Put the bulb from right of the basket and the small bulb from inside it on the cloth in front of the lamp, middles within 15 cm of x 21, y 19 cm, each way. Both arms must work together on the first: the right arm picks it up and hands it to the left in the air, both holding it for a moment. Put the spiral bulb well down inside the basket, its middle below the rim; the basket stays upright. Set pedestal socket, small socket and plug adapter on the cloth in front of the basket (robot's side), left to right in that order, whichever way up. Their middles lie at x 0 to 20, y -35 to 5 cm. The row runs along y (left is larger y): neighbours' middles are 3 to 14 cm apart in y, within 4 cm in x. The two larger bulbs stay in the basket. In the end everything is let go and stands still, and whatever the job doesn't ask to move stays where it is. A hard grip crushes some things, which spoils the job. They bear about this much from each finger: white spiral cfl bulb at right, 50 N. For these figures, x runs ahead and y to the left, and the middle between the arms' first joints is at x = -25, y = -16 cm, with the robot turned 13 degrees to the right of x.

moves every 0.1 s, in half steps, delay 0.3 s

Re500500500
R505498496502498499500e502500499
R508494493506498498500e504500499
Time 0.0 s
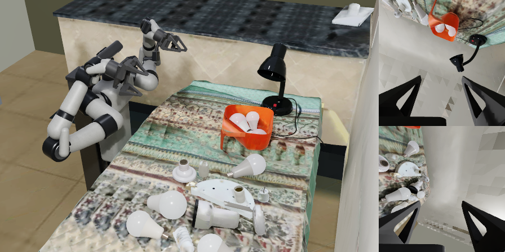C534 R466686581589533468531405489089e384743566 L497703692585537461525538589090e449753765

R512492487509496497500e505500496
R516490484511494494500e505500496
R516488480514494493500e507502495
R519484476517492494500e511500494
R522482473519492493500e513498494
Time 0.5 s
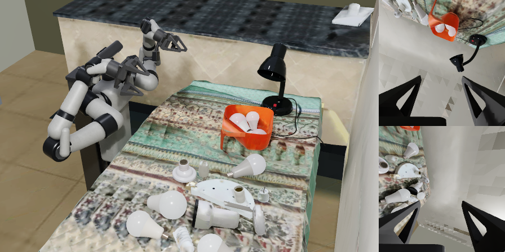C534 R468685580590533471530406486089e385743565 L497703692585537461525538589090e449753765

R524480471520492491500e513500494
R528482471524490490500e514500493
R531482468526490489500e516500492
R532482465528490488500e518500492
R534482465530490488500e520500491
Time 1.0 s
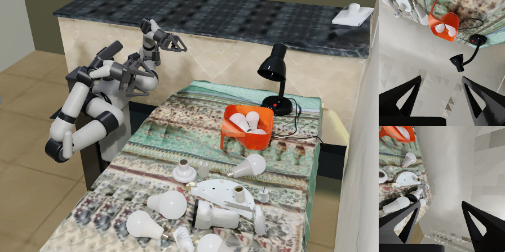C534 R474682574593532482527407474089e387742564 L497703692585537461525538589090e449753765

R538484463532490489500e522498490
R543486466532490489500e524496490
R548488468534490488500e526496491
R551492470537490489500e528494490
R554496473537490491500e531494491
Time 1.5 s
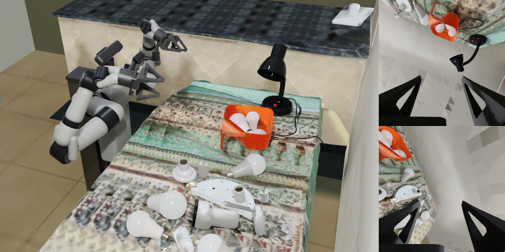C534 R484679565596527498523415453089e392742561 L497703692585537461525538589090e449753765

R558498478536490494500e533492493
R564504484535490496500e533490493
R566508490535492496500e534488494
R569512497535494498500e535488496
R573520504535494503500e535486498
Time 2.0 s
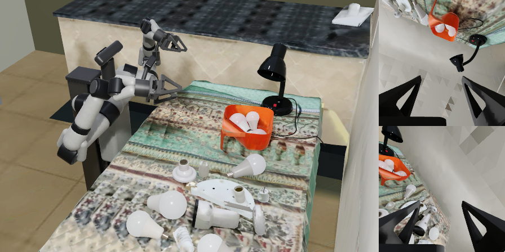C534 R499680558597520515525432431089e400740559 L497703692585537461525538589090e449753765

R574526512533494503500e535484498
R573530521530494507500e534484501
R572538530527496510500e537482502
R570542537525496512500e535480505
R566546545524496513500e534478505
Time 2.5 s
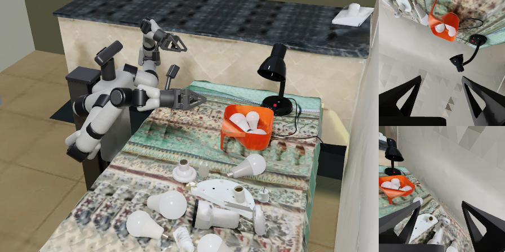C534 R518687559595517526531456416089e408737559 L497703692585537461525538589090e449753765

R563554548520498516500e534478507
R559558554517500517500e533476510
R551560556514500521500e531474510
R543564557510500522500e529474511
R536566555507500521500e527476512
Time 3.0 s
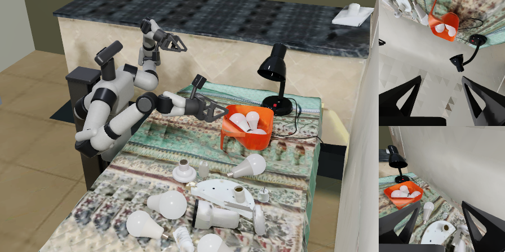C534 R535701570591523534538479410089e417732560 L497703692585537461525538589090e449753765

R529568553503502522500e524476513
R523570549502504523500e522476514
R516568547499504522500e520476514
R510566541498504520500e517478513
R506566534496504518500e515480514
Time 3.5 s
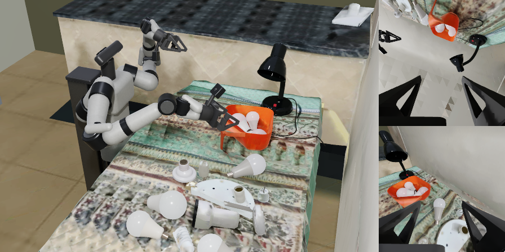C534 R545720583585539535541494409089e423726563 L497703692585537461525538589090e449753765

R502562529494504519500e515480512
R498554526493504517500e513482512
R496548520495504515500e510484511
R495544515494504513500e508486510
R494540508493504511500e505488509
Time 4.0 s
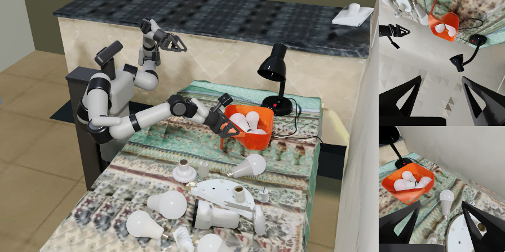C534 R547737593578554532539498408089e427721566 L497703692585537461525538589090e449753765

R496530506494504508500e505490507
R497520503498502505500e504494505
R498512501e503496503
R497508499e501498502
R497506499
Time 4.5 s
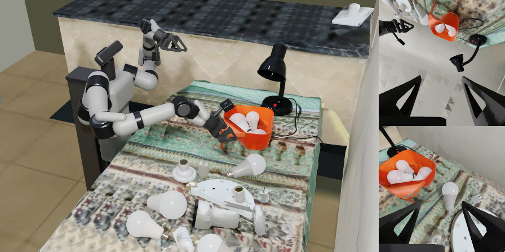C534 R546747596573563527537497407089e429718568 L497703692585537461525538589090e449753765

R499504498
R499504498
R499504498
hold
hold
hold
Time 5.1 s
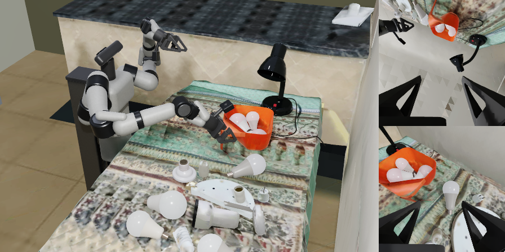C534 R545748597572564527537497407089e429718568 L497703692585537461525538589090e449753765

hold
R499522490496502506500
R498544482491504512500
R498576469485506518487
R496594465483506523487
R497590467484506522485
R496582472488504519494
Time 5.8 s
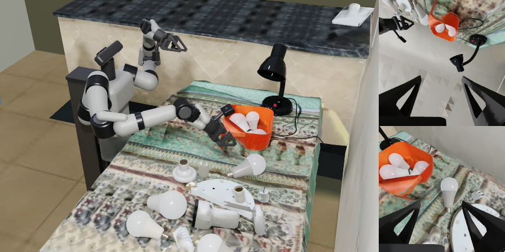C534 R545753594570568523535496406086e430718568 L497703692585537461525538589090e449753765

R496560482490502514493
R495548487493502511500
R499528496498500507500
R498516501
R497508503
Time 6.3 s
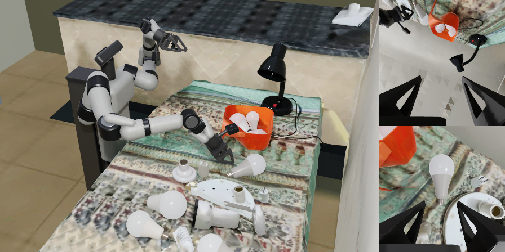C534 R545771586560579511531490406068e435722570 L497703692585537461525538589090e449753765

R497506503
R497506503
R497506503
R499506503
R499504503
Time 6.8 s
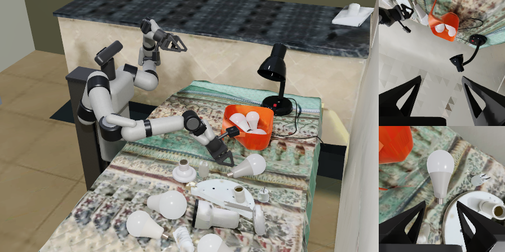C534 R545772585559580511531490405067e436722570 L497703692585537461525538589090e449753765

hold
hold
hold
R512520504
R522542507500502500500
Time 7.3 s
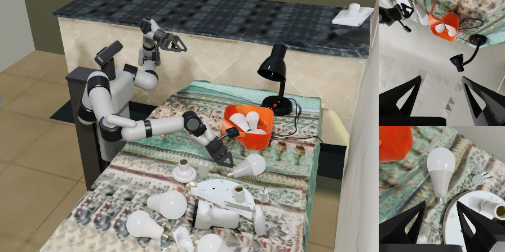C534 R544773585558581511531490406067e437723571 L497703692585537461525538589090e449753765

R534562512
R541568509
R537554508
R527542512
R515518507
R506506504
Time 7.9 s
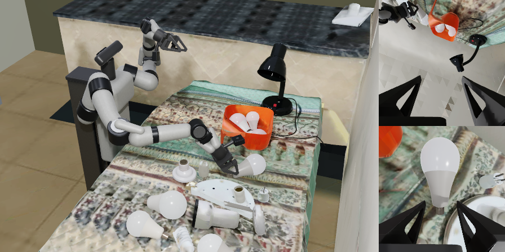C534 R551785586557581510530490405067e442729573 L497703692585537461525538589090e449753765

R502500499499502498460
R502498499499502498460
R502500499499500498460
R501500497500500500460
R500500500500500500460
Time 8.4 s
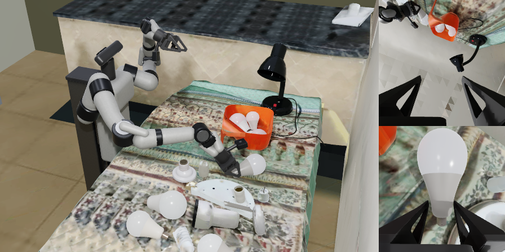C534 R553789587557581510530490405050e445732575 L497703692585537461525538589090e449753765

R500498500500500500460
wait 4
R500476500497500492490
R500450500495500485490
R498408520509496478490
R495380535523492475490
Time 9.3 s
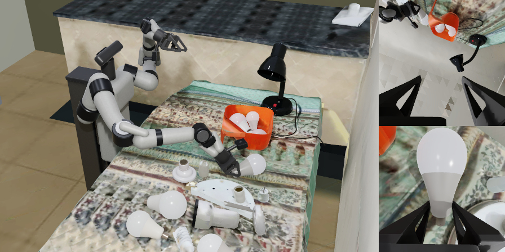C534 R553789587558581510531490405046e444731574 L497703692585537461525538589090e449753765

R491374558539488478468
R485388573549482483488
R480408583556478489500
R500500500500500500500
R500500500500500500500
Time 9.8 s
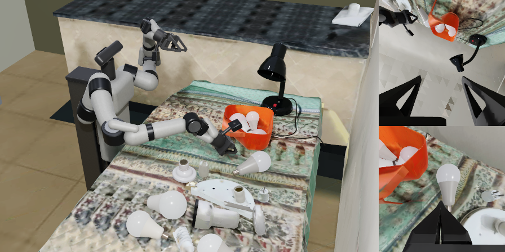C534 R551767598568567528536502407000e437727570 L497703692585537461525538589090e449753765

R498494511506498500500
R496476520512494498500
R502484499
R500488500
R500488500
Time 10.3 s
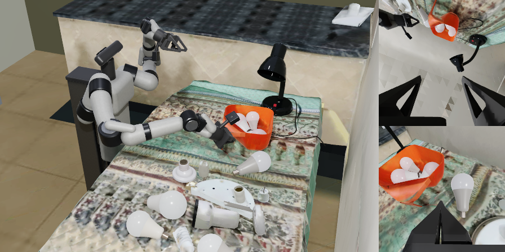C534 R550762605568561542542515410000e435727569 L497703692585537461525538589090e449753765

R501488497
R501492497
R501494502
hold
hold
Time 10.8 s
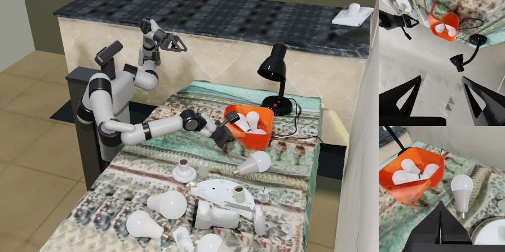C534 R550760605568560542542515411000e435727569 L497703692585537461525538589090e449753765

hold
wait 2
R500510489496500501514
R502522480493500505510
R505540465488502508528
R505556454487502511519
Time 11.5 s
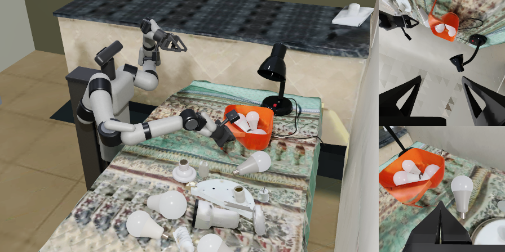C534 R550760605568560542543515411000e435727569 L497703692585537461525538589090e449753765

R504570458486500515534
R506578456484500516524
R513578464484500516530
R518576473488500513519
R525570493493500509515
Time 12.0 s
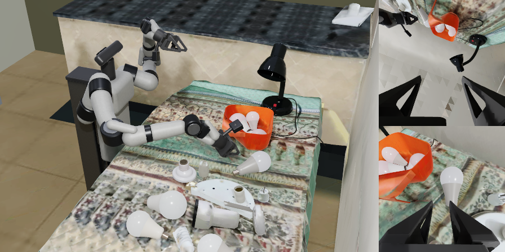C534 R552769594565568535540509409041e438728570 L497703692585537461525538589090e449753765

R529564509496498506506
R524556519
R519546523
R509530514
R503520508
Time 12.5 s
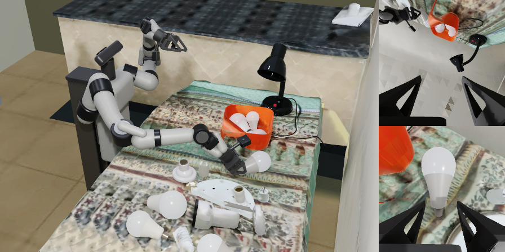C534 R558783589560575529538505408068e445731575 L497703692585537461525538589090e449753765

R499514503498500501460
R499512503498500501460
R497512503499498503460
R498512501499498503460
R499510503498500501460
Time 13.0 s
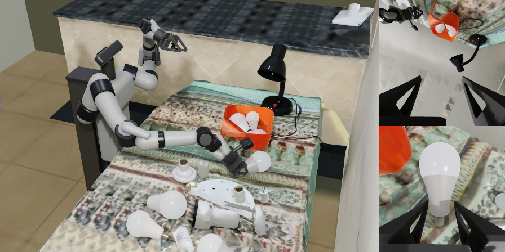C534 R560786590559575529538506408050e448734577 L497703692585537461525538589090e449753765

R496510501501500502460
R496510501
R496510501
R496510501
R496508501
R496508501
R496508501
R496508501
R496508501
R490486497499500496490
R483466493498500494490
R475426496500498489490
R474388492503496484490
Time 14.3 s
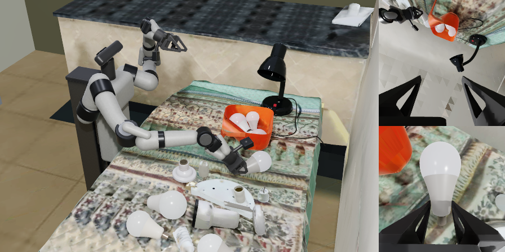C534 R560786591560575529539505408044e447733576 L497703692585537461525538589090e449753765

R474368524515484488490
R477364548525476493490
R480366575533468497490
R480374588536466500490
R482386587535466503490
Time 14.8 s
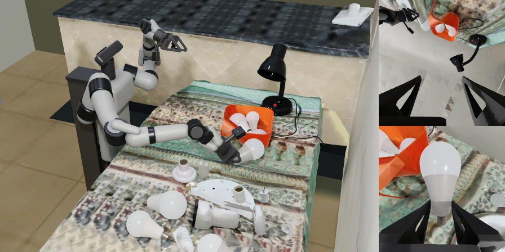C534 R552772595560570540547510412044e440727571 L497703692585537461525538589090e449753765

R483392584535468503490
R486406570528474501490
R489416559523478500490
R492432543519484500490
R493442534515488499490
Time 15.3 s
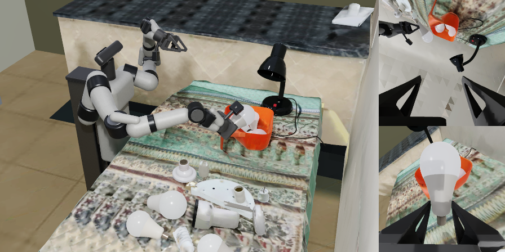C534 R546749615540555573568536435044e441721573 L497703692585537461525538589090e449753765

R498458520508494497490
R501466508502496495490
R501470502
R502472499
R502474499
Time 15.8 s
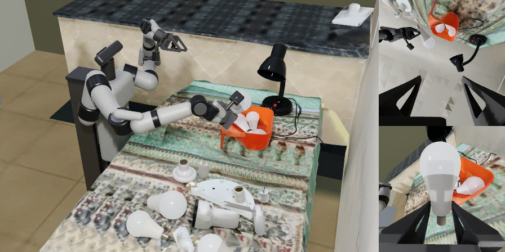C534 R544741624531547583573544448044e444720576 L497703692585537461525538589090e449753765

R502474499
R502480499
R500490500
hold
hold
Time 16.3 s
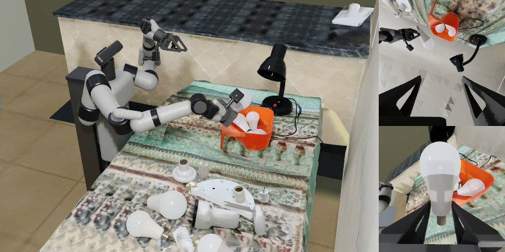C534 R544739624531546583574544448044e444719576 L497703692585537461525538589090e450753765

hold
Le500500500
L503496501498500501500e502500499
L507492502494502502500e506498500
L511486502492504503500e510498499
L515478505489502504500e512496498
L517472507487504505500e516496499
L520470508485504505500e518496498
L522466509482504504500e520496497
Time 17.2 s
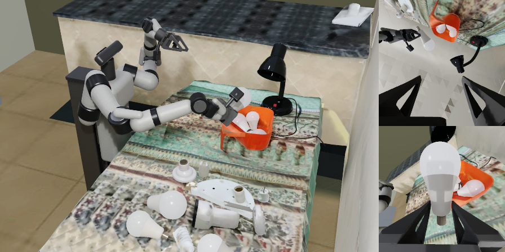C534 R544738624531546583574543449044e444719576 L499702692583537459525540588090e451753765

L523464507480506505500e522494497
L530462507479508507500e526492495
L532458506477508508500e528490495
L532456506477508508500e530488494
L533456503477508508500e531486491
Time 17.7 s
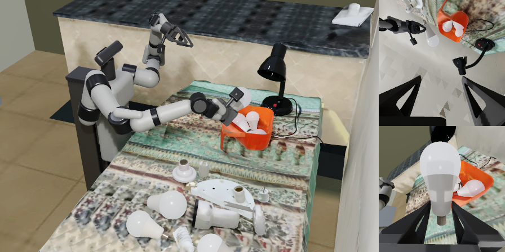C534 R544738624531546583574543449044e444719576 L505696693578537450526553581090e456751764

L537456502478508510500e533484491
L537456498479510512500e535480490
L538454493477510512500e534478488
L540456488477510512500e534476488
L540458482479512514500e535474486
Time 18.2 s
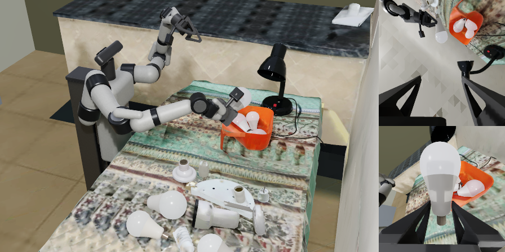C534 R544738624531546583574543449044e444719576 L514687693570535438525569568090e463748762

L541462477482512515500e535470484
L539462472484512514500e534468482
L536464464484512514500e532466482
L535470456486510515500e531464481
L533474450488510515500e529462479
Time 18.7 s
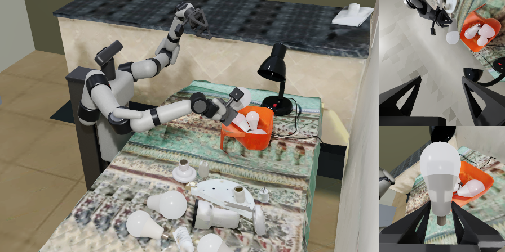C534 R544738624531546583574543449044e444719576 L525680688558533426520583553090e472742759

L532480445493510515500e526460478
L528484440495510517500e524456477
L523490433497508516500e521456476
L518494430498508513500e517456475
L515502427503506514500e514454474
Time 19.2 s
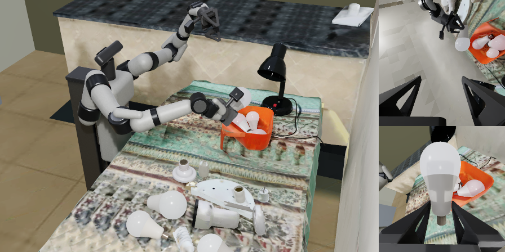C534 R544738624531546583574543449044e444719576 L535677675545536418510589544090e479733754

L512510426505504513500e512452473
L506514426508504512500e508452474
L505520428510502511500e503452473
L504528433512500509500e502454474
L499532437513500506500e498456475
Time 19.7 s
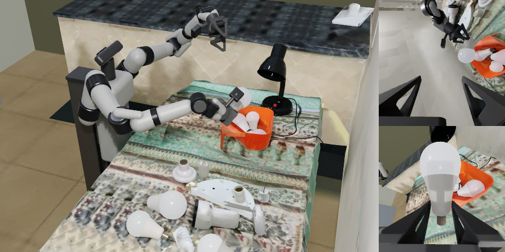C534 R544738624531546583574543449044e444719576 L540681657533544417499588547090e482722748

L499538443515498507500e494456477
L499542449517496505500e492456477
L500542458516494503500e488458479
L501544466516494503500e487462481
L503546473517494500500e487464481
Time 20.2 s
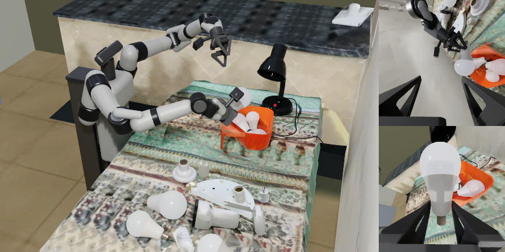C534 R544738624531546583574543449044e444719576 L541693641528558424490581558090e482712742

L504546480516494499500e485466482
L504544486516492499500e484468484
L506540494516492497500e485470486
L508536497516492497500e485474486
L509534501514492497500e485476488
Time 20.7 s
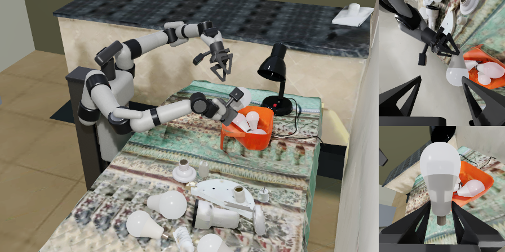C534 R544738624531546583574543449044e444719576 L541707634529570435484570569090e479703738

L508530504513492495500e486480490
L506524506511494494500e487484492
L507518508509496495500e489486493
L509514507508496497500e492488494
L508510506506496498500e494492494
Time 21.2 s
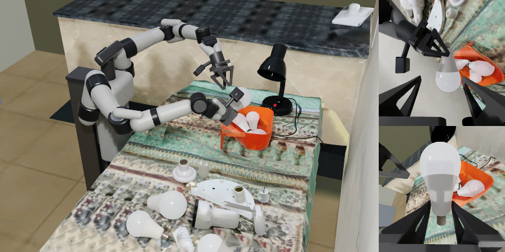C534 R544738624531546583574543449044e444719576 L543718635534578447480561577090e476697735

L503506501e497494497
Le497498499
hold
hold
hold
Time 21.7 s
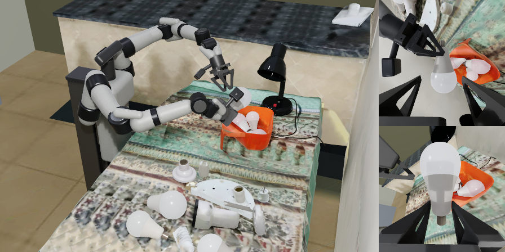C534 R544738624531546583574543449044e444719576 L543721636536580452479557579090e475695734

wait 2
L509522488
L517548477
L522568465
L527578463
L525562468
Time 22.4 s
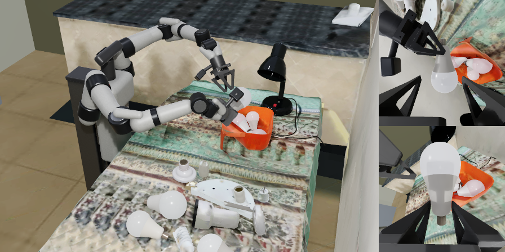C534 R544738624531546583574543449044e444719576 L545722635538579452480558579090e475696733

L518548473
L509524484
L504512494
L502504499500500500460
L503502501500500500460
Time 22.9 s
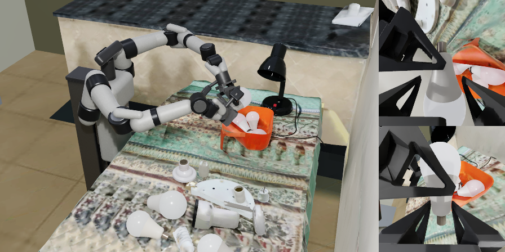C534 R544738624531546583574543449044e444719576 L550736628537579452480558579090e482701728

L502502499500500500460
L500500500500500500460
L500500500500500500460
L500500500500500500460
hold
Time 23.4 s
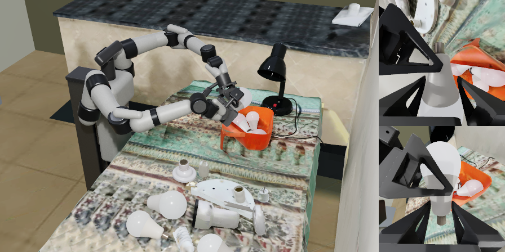C534 R544738623532546583574543448044e444719576 L550737627537580452480557579069e482701727

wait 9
R501500502500500500522
R501500502500500500522
R501500502500500500521
R502500493500502500505
R503502490
